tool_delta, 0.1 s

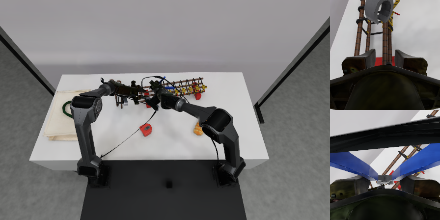R -31 769 599, -21 58 79, 67 67 -32, 51. L -118 864 619, 65 68 32, 20 26 -95, 35. Camera 1003, 1 86 51, 100 -1 0

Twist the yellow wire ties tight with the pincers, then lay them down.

R503507492499501475496 L500500500500500500501
